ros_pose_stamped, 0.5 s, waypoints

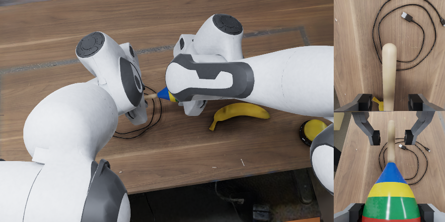R 517 -53 183, -1 34 -94, 100 -1 -1, 58. L 521 49 177, 0 -34 -94, 100 -1 1, 40. Camera 27 65 1136, 41 -7 -91, -17 -99 0
right_pose: {position: {x: 0.5174, y: -0.0532, z: 0.1827}, orientation: {x: -0.701, y: -0.692, z: -0.118, w: 0.126}}
right_gripper: {position: 0.0580}
left_pose: {position: {x: 0.5206, y: 0.0486, z: 0.1769}, orientation: {x: 0.700, y: 0.693, z: -0.119, w: 0.122}}
left_gripper: {position: 0.0396}

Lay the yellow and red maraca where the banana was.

right_pose: {position: {x: 0.5452, y: -0.2227, z: 0.1515}, orientation: {x: -0.700, y: -0.693, z: -0.121, w: 0.124}}
right_gripper: {position: 0.0518}
left_pose: {position: {x: 0.5123, y: 0.0823, z: 0.2369}, orientation: {x: 0.609, y: 0.765, z: -0.132, w: 0.165}}
left_gripper: {position: 0.0780}
